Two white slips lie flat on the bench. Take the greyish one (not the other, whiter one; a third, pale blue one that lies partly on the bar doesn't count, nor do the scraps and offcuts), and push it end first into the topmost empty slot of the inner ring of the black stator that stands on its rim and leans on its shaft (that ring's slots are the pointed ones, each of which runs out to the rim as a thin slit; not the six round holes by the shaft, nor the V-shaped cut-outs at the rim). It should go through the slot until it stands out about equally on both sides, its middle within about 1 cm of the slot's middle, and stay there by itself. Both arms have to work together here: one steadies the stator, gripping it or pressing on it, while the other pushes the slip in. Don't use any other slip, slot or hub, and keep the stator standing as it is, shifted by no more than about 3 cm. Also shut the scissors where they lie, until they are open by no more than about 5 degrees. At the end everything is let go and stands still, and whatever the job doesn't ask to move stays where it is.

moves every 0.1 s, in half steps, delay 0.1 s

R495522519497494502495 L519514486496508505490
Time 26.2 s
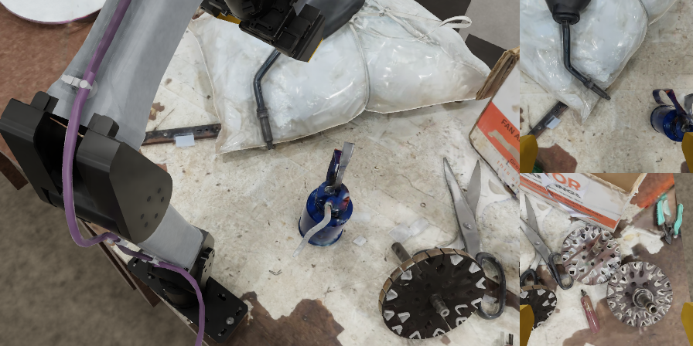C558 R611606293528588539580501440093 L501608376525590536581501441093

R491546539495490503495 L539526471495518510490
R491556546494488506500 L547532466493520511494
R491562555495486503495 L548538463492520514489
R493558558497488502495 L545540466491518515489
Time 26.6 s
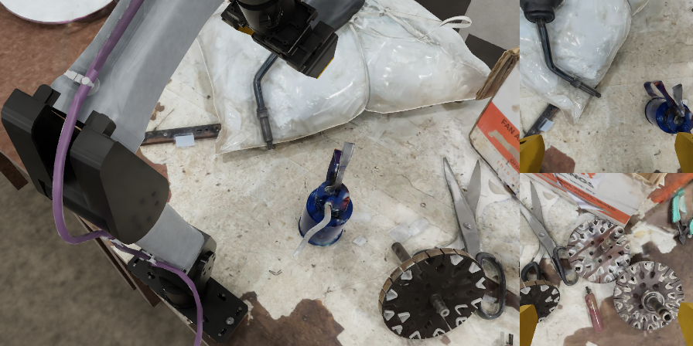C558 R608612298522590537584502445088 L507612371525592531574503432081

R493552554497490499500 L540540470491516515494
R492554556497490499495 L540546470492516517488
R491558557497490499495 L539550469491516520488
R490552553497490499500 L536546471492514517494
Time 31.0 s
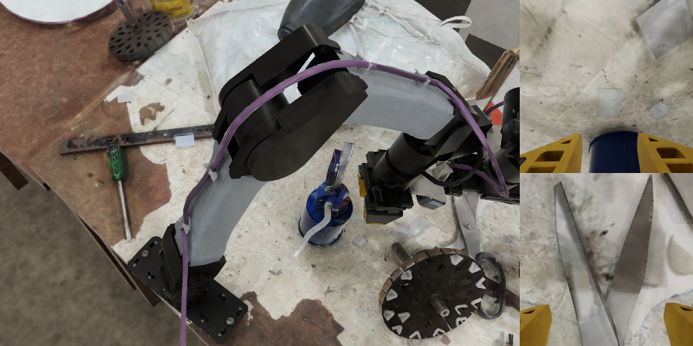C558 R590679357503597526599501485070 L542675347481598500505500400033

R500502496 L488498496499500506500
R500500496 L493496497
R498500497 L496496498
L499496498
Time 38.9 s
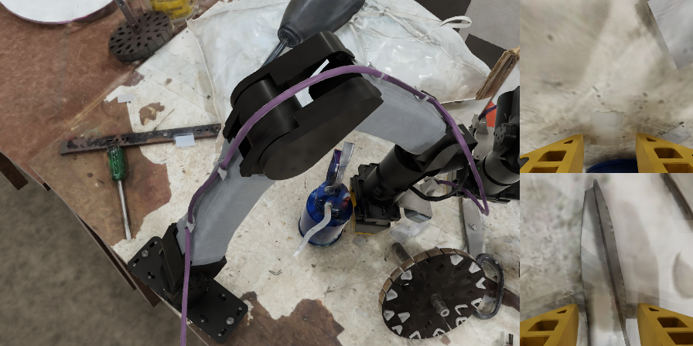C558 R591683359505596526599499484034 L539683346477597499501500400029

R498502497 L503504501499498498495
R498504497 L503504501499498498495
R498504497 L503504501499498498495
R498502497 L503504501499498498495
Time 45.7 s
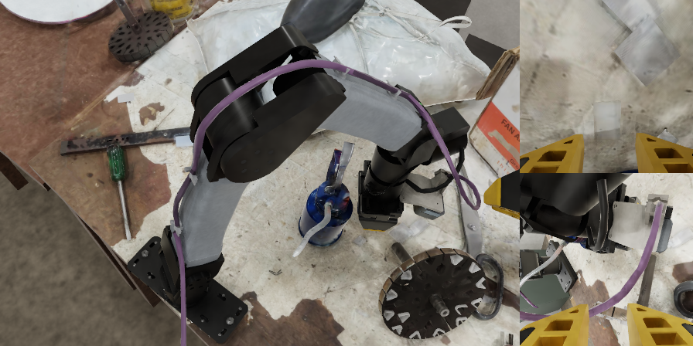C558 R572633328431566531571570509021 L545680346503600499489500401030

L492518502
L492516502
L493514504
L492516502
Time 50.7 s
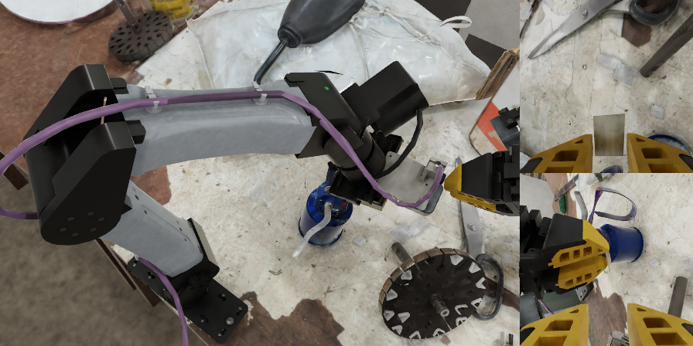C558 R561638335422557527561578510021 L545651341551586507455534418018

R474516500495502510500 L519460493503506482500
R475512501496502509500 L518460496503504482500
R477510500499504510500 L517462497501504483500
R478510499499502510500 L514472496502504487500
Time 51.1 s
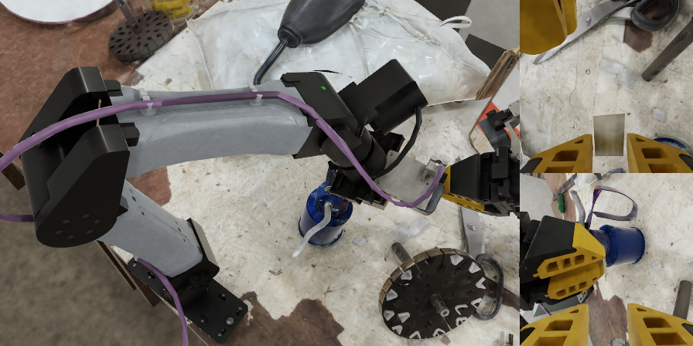C558 R559641336422557526561579509021 L546649340555583507455536419018

R483504496498502508500 L511484498500502493500
R486496497500502507500 L507490500
R488496496500502507500 L504494502
R489496493500502507500 L503494501
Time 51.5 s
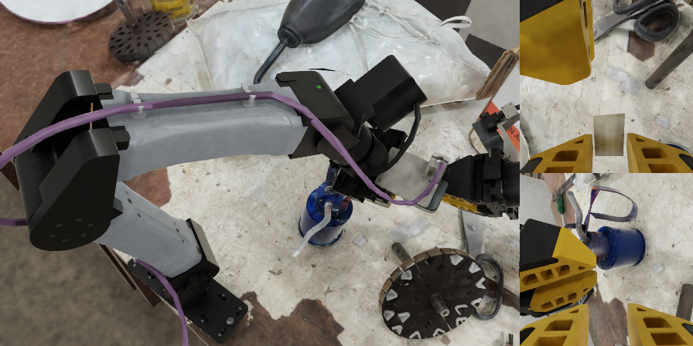C558 R558642337422557526560579508021 L547647340558581506455538419018

R488494491500502507500 L503494501
R489494490498502508500 L503494501
R490492492500500507500 L503494501
R492488495 L503494501
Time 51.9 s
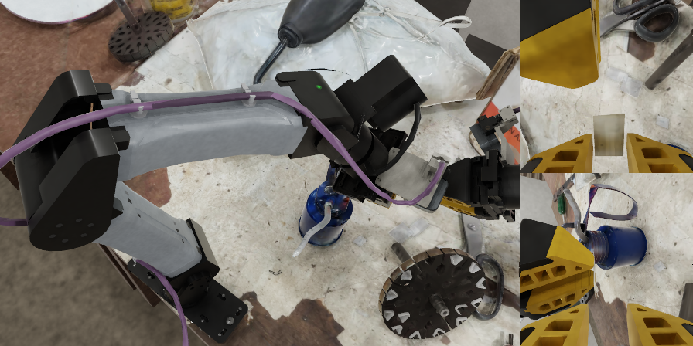C558 R557643337421556526559581506021 L547647340558581506455538419018

R495490496 L501496502
R497492495
R498492497
R501494497
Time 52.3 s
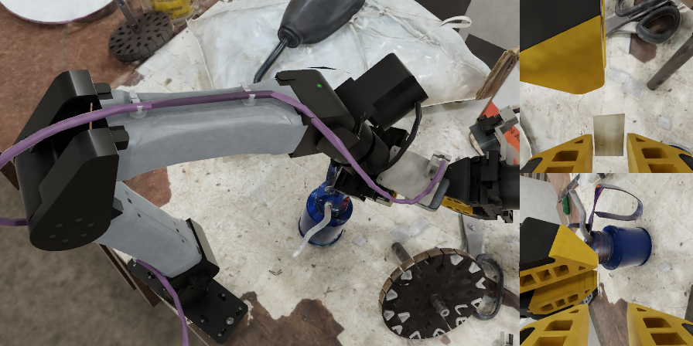C558 R556642336420554526557582507021 L547646340558581507455539419018

hold
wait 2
R489504502
R480508505
R474510507
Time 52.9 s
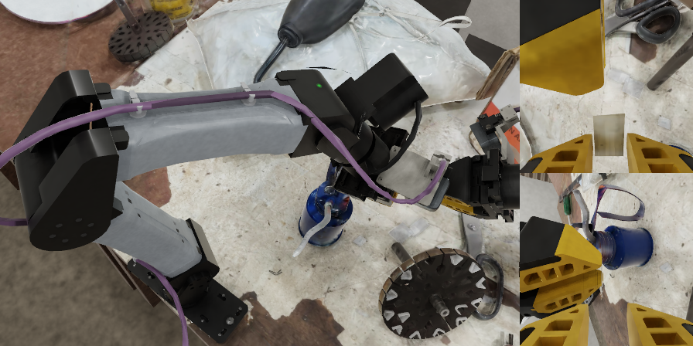C558 R555642336420554526557582507021 L547646340558581507455539419018

R477510512502502499495
R484510517503504498495
R490510518503504498500
R492508517
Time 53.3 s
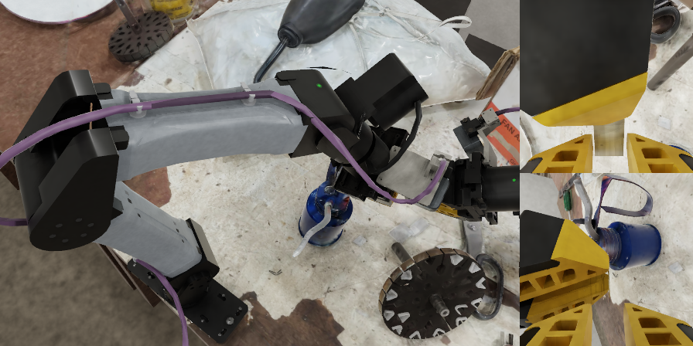C558 R551643336419554525557582507016 L547646340558581507455539419018

R493510516
R491510515
R494508513
R498504513
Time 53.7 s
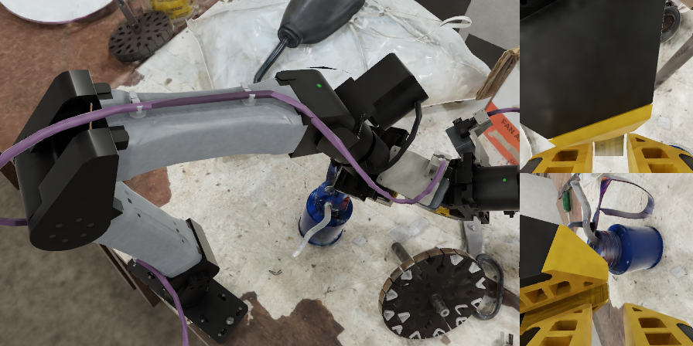C558 R549645337419554525557582507016 L547646340558581507455539419018

R503500512
R505500511
R504500510
R504500510
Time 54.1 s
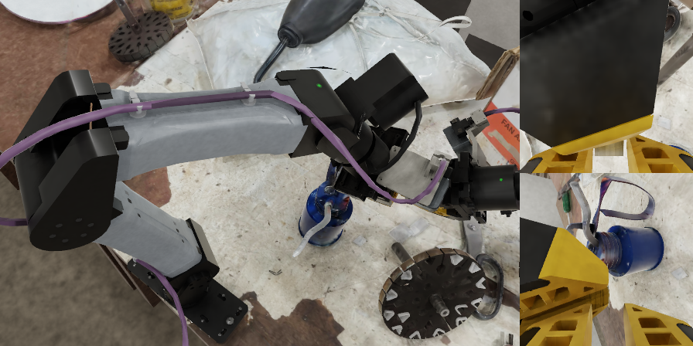C558 R549645337420554525557582507016 L547646340558581507455539419018

R502500508
R503500505
R502502503
R502502503
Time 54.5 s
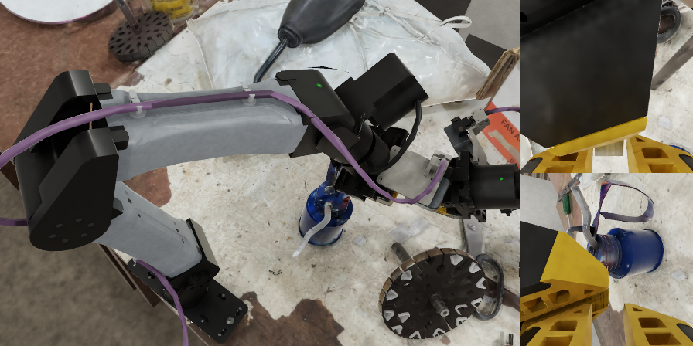C558 R549645338420554526557582507016 L547646340558581507456539419018

hold
hold
hold
R501502502502500499495
R501502502502500499495
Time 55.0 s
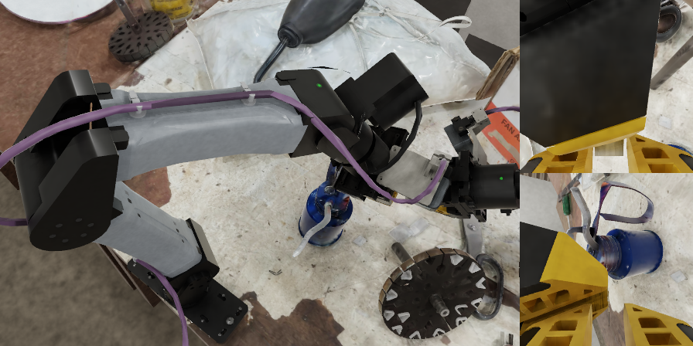C558 R549645338420554526557582507015 L547646340558581507456539419018

R502502499500500500493
R501502497498500501494
R501502497497500499495
R500502496
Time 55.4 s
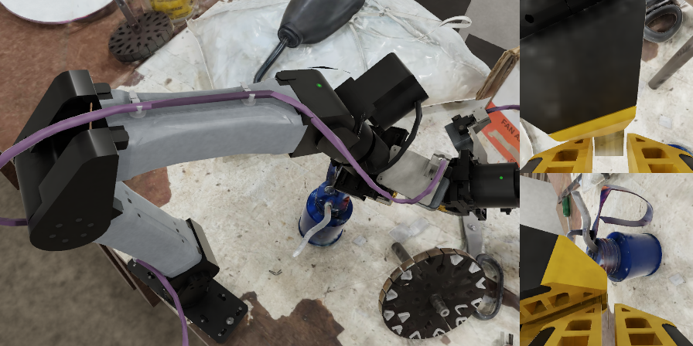C558 R549645339420554527557581508003 L547646340558581507456539419018

R501502497
hold
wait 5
L501502497500500500517
L501500497500500500517
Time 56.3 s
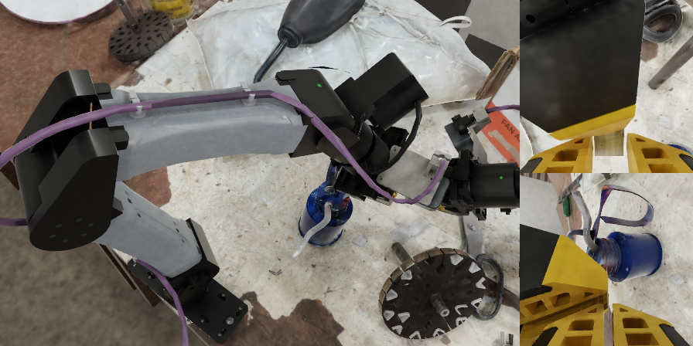C558 R549645338420554527558581508001 L547646340558581507456539419022

L500502500500500500509
hold
R497496499
R497496499
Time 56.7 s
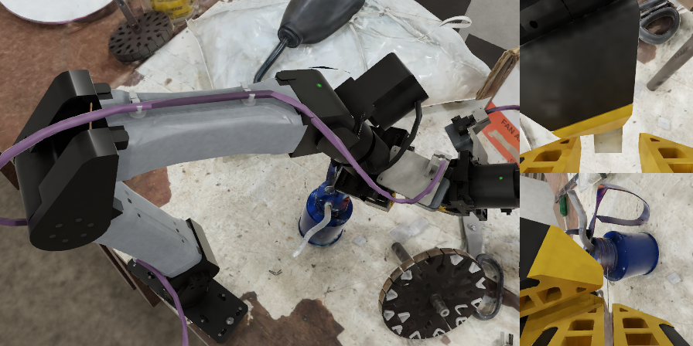C558 R549645338421555527559581508001 L547646340559581506455539419034

R513488490501502502500 L487496506499494503500
R529478482503504501500 L475492509495490503500
R538472470510506496500 L471492511490480506500
R545468463514510492500 L472496512482470509500
R539472453518510487500 L481502507477462512500
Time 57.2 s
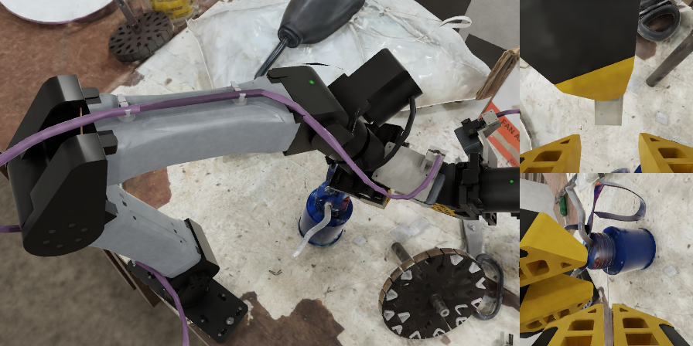C558 R553643336422555529559580506001 L545644340558581507458537417034

R531484448517510485500 L485504507473454514500
R527494448517510485500 L488510507472448515500
R528498454519510481500 L491516508471446518500
R526500463522510479500 L491524505470444521500
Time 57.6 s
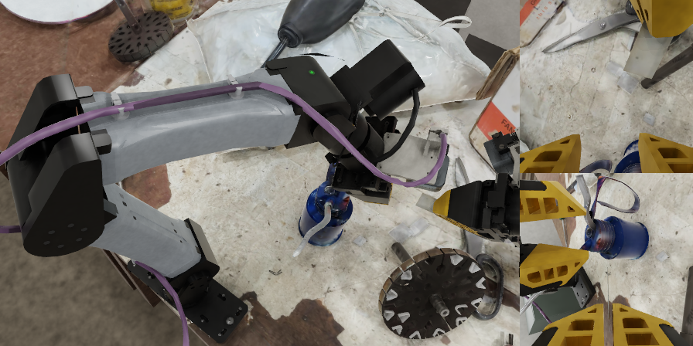C558 R557639327427557537564577507001 L544642341555583508474526407034

R524498471526510477500 L494524501471446522500
R523498476528508476500 L494524501473444521500
R521500480528508476500 L494524501473444521500
R521500485528506476500 L494526501474444523500
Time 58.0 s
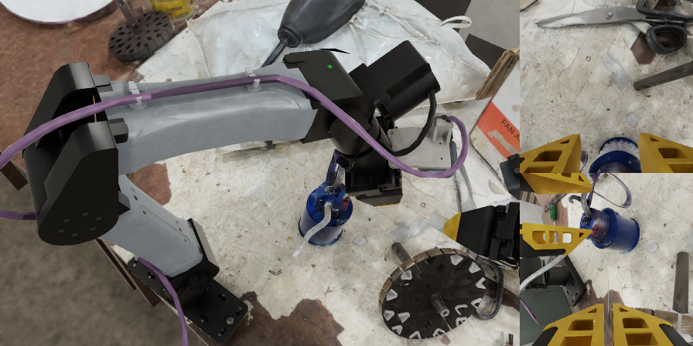C558 R558638320434560545570571509001 L544643340549587508495512401034

R519502486528506476500 L496526500474444523500
R517500490529506478500 L497528499474444523500
R516500492530504477500 L496530498474444523500
R516500495529504475500 L498532497475444525500
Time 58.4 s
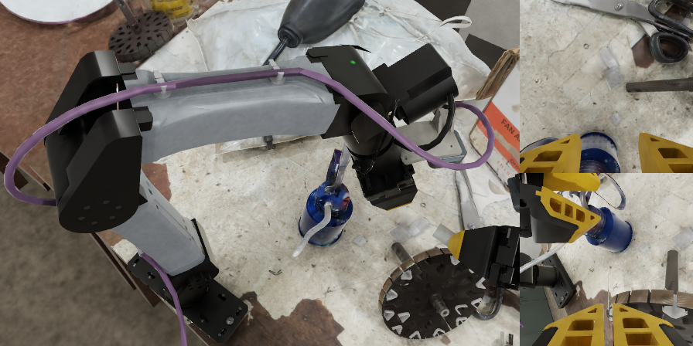C558 R558637314440560553576564514001 L545645339541591506518498402034

R518500498529504475500 L500532496475444525500
R519500500528506476500 L500534496477444524500
R520500502528506476500 L500534496478444525500
R523502502528508476500 L500536496478444525500
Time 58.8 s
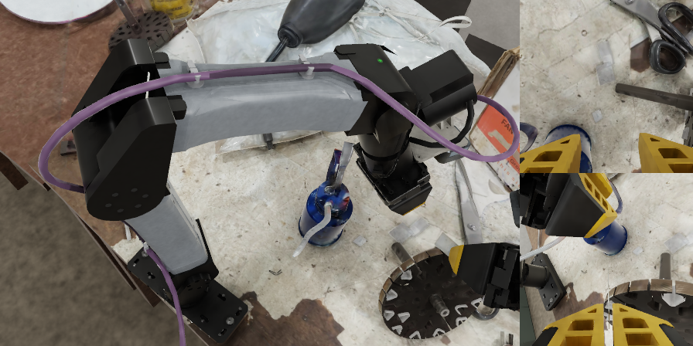C558 R558637311446559559581556518001 L547647338534594503541487410034

R524502504529508478500 L501538494478446525500
R525504506527508479500 L499540494478446525500
R524502509526508477500 L498542492479446527500
R524502509526510477500 L499544491479446527500
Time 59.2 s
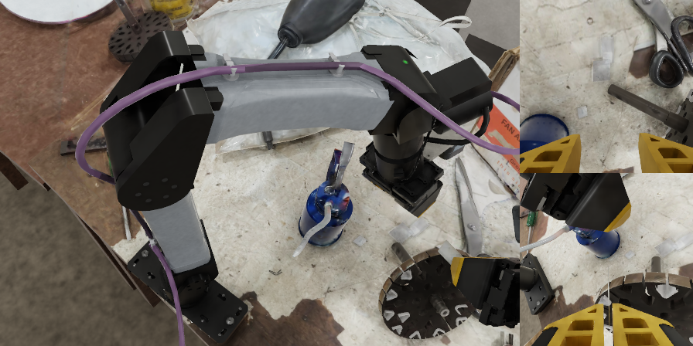C558 R558638309451557566585548521001 L550650337528596500563481424034

R526502508526510477500 L498544489476446526500
R525502506524510478500 L497546488476446526500
R528502507524512478500 L498546485474446526500
R526504505523512476500 L498546485474446526500
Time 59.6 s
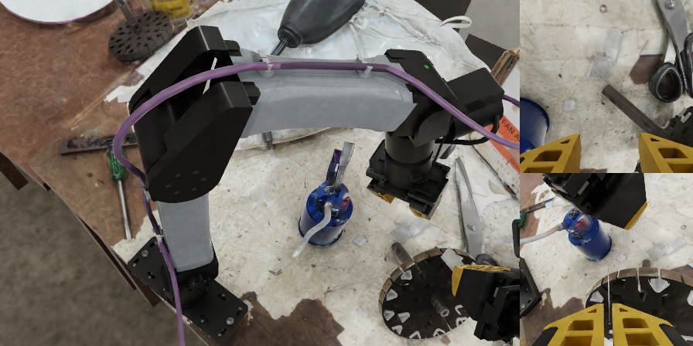C558 R559639307458555572589540522001 L552654336522598496580480444034

R526504505523512476500 L497546483472448527500
R526504505522512475500 L495546484472448527500
R524506504520512476500 L493546485473448528500
R523506502522512475500 L492546484471448529500
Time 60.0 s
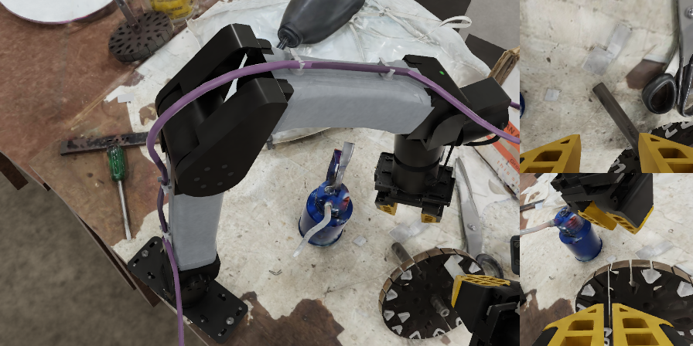C558 R560641304465553577593531521001 L554659335518598488592479467034

R523506502522510475500 L491546485471448529500
R521506504522510475500 L489546486469448531500
R519506505521508473500 L485546488469448531500
R517510508521506473500 L485548491471448532500
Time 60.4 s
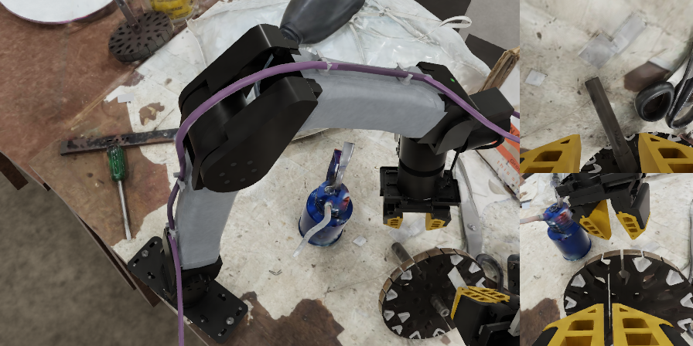C558 R560643301472551582596522519001 L556663332515597479598483490034

R516512511519506474500 L484550489472452531500
R517506516517506478500 L484542489477464528500
R517500520517504482500 L483540492484474524500
R518496526518504484500 L484538493488482519500
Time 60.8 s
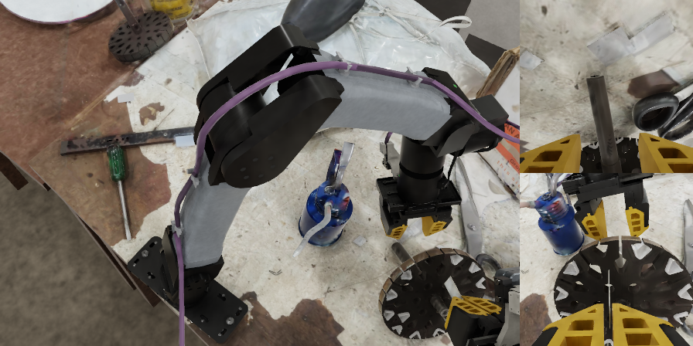C558 R560647300476550583597515518001 L556667331512595472599491510034

R517498527517504485500 L484540493490486518500
R514494527517504485500 L484544493492488517500
R512492528518504487500 L484550493492488517500
R514492527516506488500 L483552492492488517500
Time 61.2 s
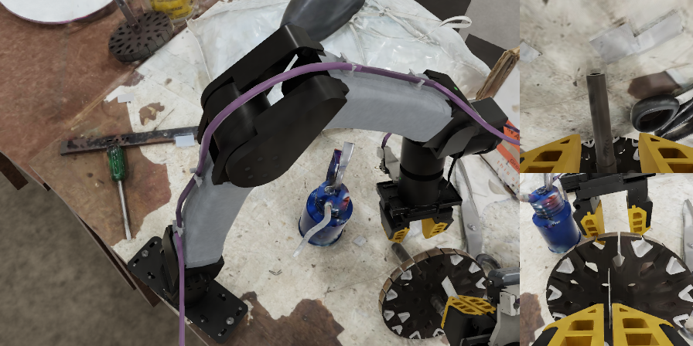C558 R560650301477550584597512519001 L557668330512594470599492515034

R516492526515506491500 L480552491493490519500
R516486526515506491500 L477548493493492519500
R516482523516506492500 L477544493494494518500
R515484521515506493500 L476540491494496518500
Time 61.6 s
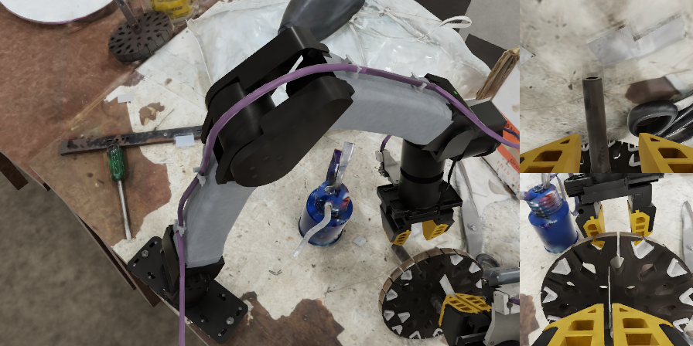C558 R560651302478550584598510519001 L557670330513594469598493518034

R514486519513506494500 L474540492494496518500
R513486518513504494500 L474540492494496518500
R512484516513504494500 L474540492494496518500
R508484514511502495500 L477534493495498515500
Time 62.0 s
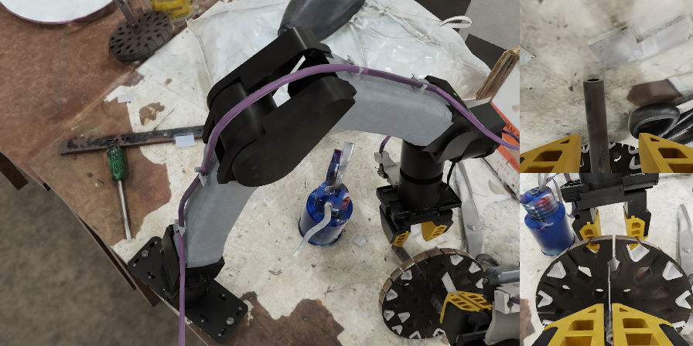C558 R561651303480548585598509518001 L557671330511594468598495519034

R507486512509502495500 L486518497496498509500
R504490507505502497500 L493504500
R502496503 L496498500
L496498500
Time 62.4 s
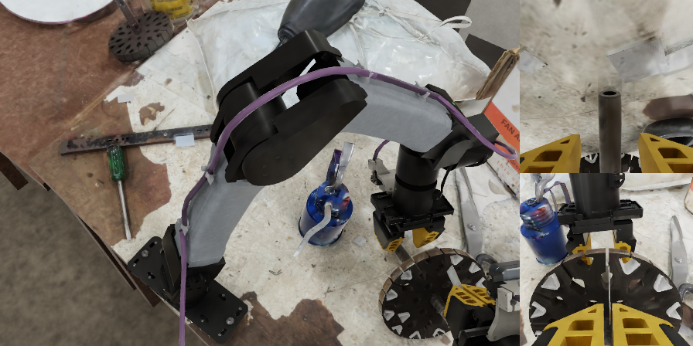C558 R562649304482545588598506517001 L555675329507594467598500520034

L496498500
L496498500
L496498500
L496500500
L496500500
L496498500
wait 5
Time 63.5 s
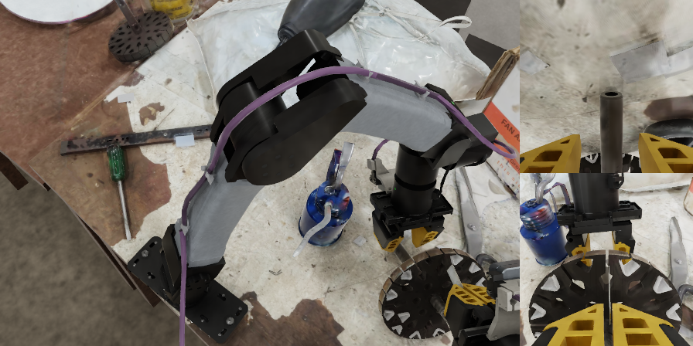C558 R562649305482545588598506517001 L554675329507594466598500520034

hold
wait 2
R500504500498500504500 L504512495
R500506500497502507500 L506520494
R501506502497502507500 L506526491
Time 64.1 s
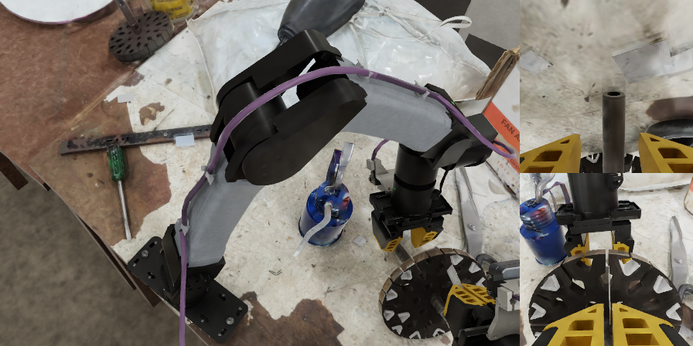C558 R562649305482545587598507517001 L554675329506594466598501520034

R499504503 L514528492
R500504504 L518530491
R499502506 L522530494503500493500
R500500507 L521528492503500493500
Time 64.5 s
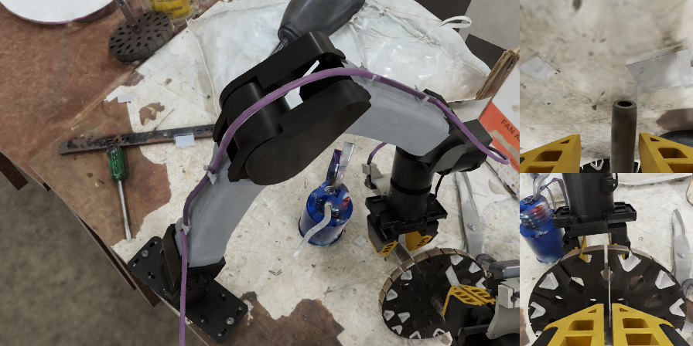C558 R562650305482547586598510515001 L553678328504594465598504521034

R500496507 L523526491503502493500
R502496511506500499500 L520522490504502495495
R502496511506500499500 L519518493504502495495
R502496511506500499500 L516514492502502496490
